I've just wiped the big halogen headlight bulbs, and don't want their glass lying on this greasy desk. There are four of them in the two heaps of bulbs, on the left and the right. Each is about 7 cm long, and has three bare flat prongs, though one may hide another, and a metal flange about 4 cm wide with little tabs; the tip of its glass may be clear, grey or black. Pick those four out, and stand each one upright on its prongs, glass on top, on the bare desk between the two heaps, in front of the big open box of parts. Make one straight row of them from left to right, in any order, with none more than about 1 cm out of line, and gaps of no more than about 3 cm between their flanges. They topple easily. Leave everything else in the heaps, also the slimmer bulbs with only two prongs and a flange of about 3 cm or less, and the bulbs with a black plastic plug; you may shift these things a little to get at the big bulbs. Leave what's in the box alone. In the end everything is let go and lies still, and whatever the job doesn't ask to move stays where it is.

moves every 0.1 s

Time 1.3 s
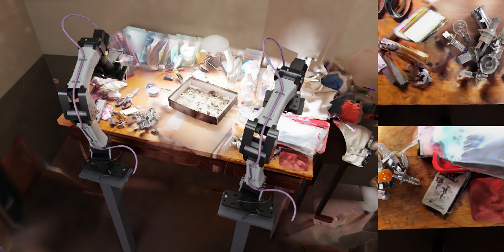C543 R589692469515589543595500468090 L418691522516588545596498471090

R498505504499499499460 L504504503498501501460
R496509508498498498460 L508509507496503502460
R491519516497495496464 L516518513493506504463
R488526523496493495485 L522524519491508505484
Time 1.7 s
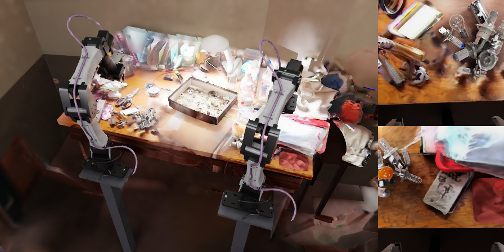C543 R586695471514590541596498472040 L421696524515591538594498467040

R490525524497494495491 L521521518492507505491
R491525526498495493500 L521520520493507506500
R491525528498495492500 L522518520493507506500
R488528529498494491500 L525521522493508507500
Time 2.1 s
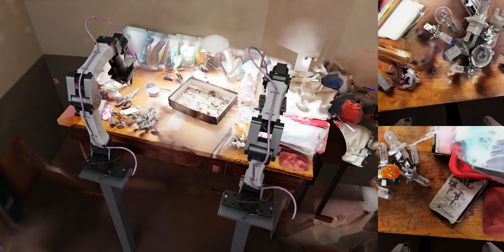C543 R581705478515591538598492482036 L429705530513596526591499458035

R489530530498494491500 L526525521491508507500
R489531530498494491500 L525528519491508508500
R489529530499494491500 L524527518491508507500
R488530530499494491500 L523527516491509508500
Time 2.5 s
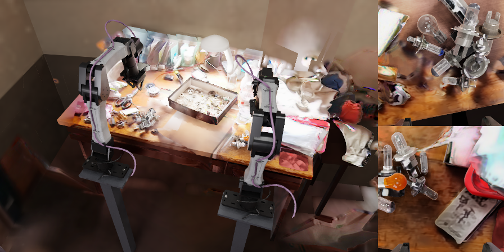C543 R576716486518592534598484492036 L438715536508599515587500450035

R488531529499494491500 L523528515490509508500
R488531528499494490500 L522529513489510508500
R488532528499494490500 L521532510488510509500
R488533527499493490500 L519534507488511509500
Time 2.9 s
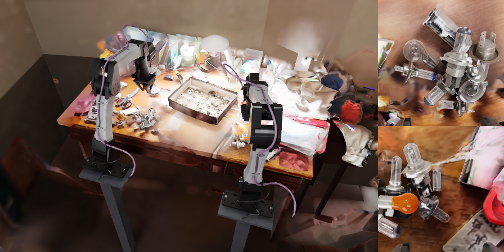C543 R570727493522592532597476501036 L447725543503600506581501442035

R489532526499493490500 L517533505488511509500
R494521519500495492500 L510522500490508507500
R495518516501496492500 L507519498491507507500
R497516514501496493500 L504516496491507507500
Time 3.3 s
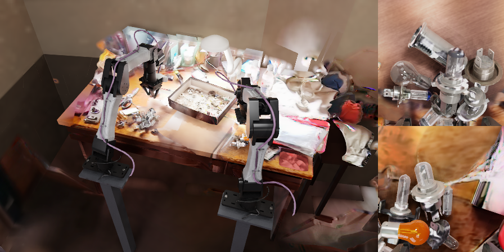C543 R568735499526591532595470506036 L452734546497600498577501436035

R495519513499495493500 L505517497491507506500
R495519511498495494500 L505519496491506506500
R496516509498496494500 L503517494491505506500
R497512507499496495500 L501512493492505505500
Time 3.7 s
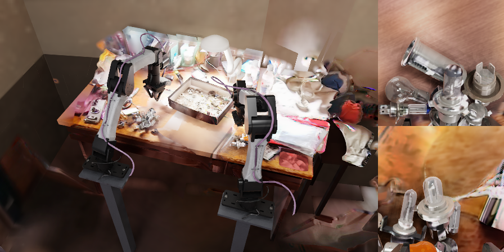C543 R566740501528590532594467510036 L454739548494600494574501432035

R498508505500497496500 L499506493494504504500
R498508504499497496500 L498505492494503504500
R498509503499497496500 L499506492494503505500
R497511504498497496500 L500509493493504505500
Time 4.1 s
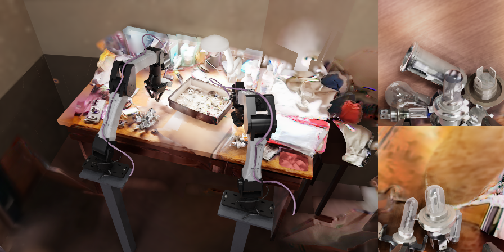C543 R566742503530590533593465512036 L455741548492599493572501431035

R497512503498497496500 L500512492493504505500
R498510503498498496500 L499510491493503505500
R499507501499498497500 L497506491494503504500
R499505501499499497500 L497503492495502503500
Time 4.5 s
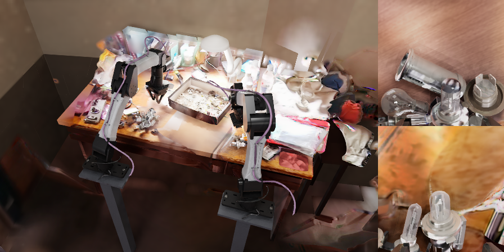C543 R565744504531589533592463514036 L456743548490599491571500429035

R499504500 L497502492495502503500
R499503500 L497502492495501503500
R499503500 L497501492495501503500
R499503500 L497502492496501503500
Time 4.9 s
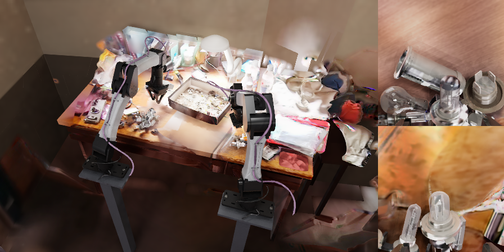C543 R565744504531589533592463514036 L456743548489599489570500429035

R499503500 L497502493497501502500
L498501496
L499501498
L499501498
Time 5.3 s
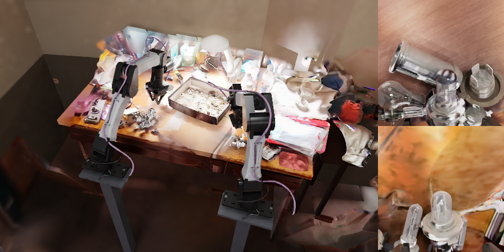C543 R565745504533589532591461514036 L455743546488598487569499428035

hold
hold
hold
hold
hold
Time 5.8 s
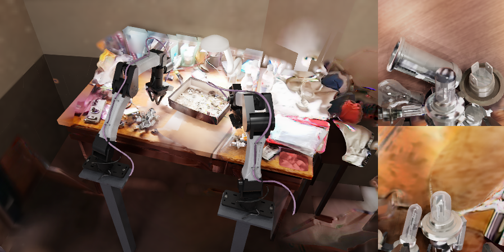C543 R565745504533589532591461515036 L455744546487598486569499428035

hold
hold
L501499502
R501502500500498503489 L501501500501500502492
R503504500500497505489 L500503498502500504492
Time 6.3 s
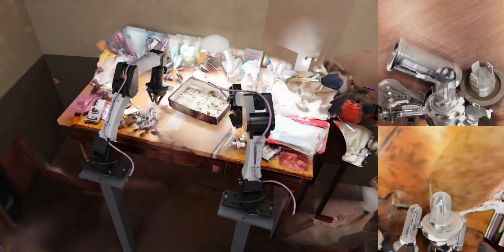C543 R565745504532589532591461516028 L455744546486598486569500428030

R506511502500495508494 L499511494504500507500
R509517503500493512500 L498518492505500509500
R509521505500493511500 L497518496506499506500
R506522507500494509500 L498511504509499502500
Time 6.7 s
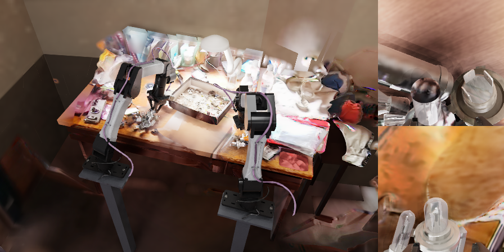C543 R569750504525591533593468519025 L453754540476596484567504426028

R501521509501494508500 L498505509509498499500
R498513507501496506500 L500497510509498498500
R499510506502497505500 L500498508507498498500
R501509505502499504500 L499501506505498498500
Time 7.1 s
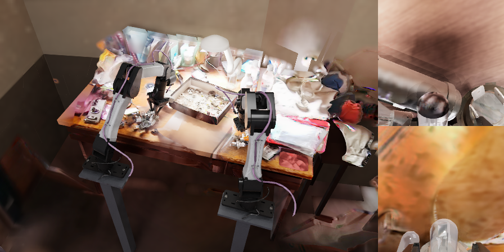C543 R568754507520592534593471523025 L453757541475596488567508426028

R502511504501500503500 L498501505504498498500
R502512503 L499500506504498498500
R502511502 L500499506505498498500
R502509502 L499499506504498498500
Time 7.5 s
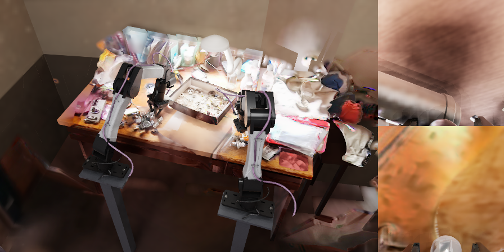C543 R568757508520592534593471524025 L453759540475596488567508426028

R503509502 L498500505504498498500
R503507501 L498500505503498498500
R502506499 L498500505503498499500
R502504498 L498500505502498499500
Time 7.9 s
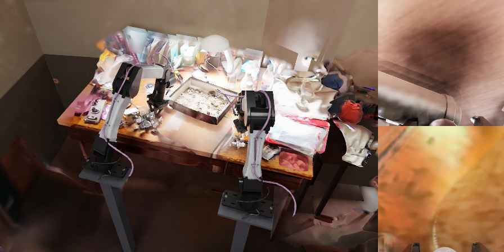C543 R569758509520592535593471523025 L453759540476596489567508426028

R501503498 L498500505502498499500
R501503498 L498499505502498499500
R501503498 L498500505502498499500
R501502498 L498500505502498499500
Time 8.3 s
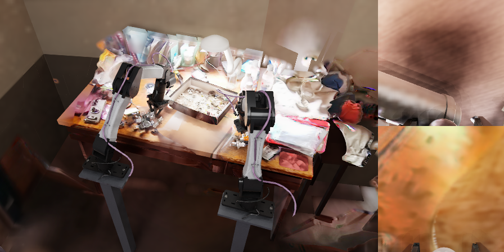C543 R569759509519592535593472523025 L453759540476596489567508426028

R500502498 L499500505502498499500
L499500505
L499500504
L500500503
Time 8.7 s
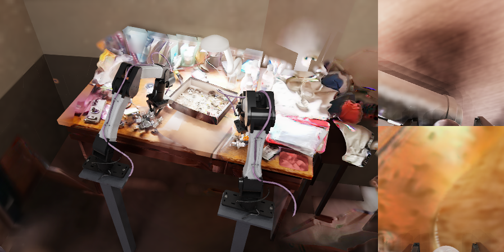C543 R569759508518592534594473523025 L452759541477597490568509427028

hold
hold
hold
R501499500500500500494 L501500500501501500494
R501499500500500500494 L501500500501501500494
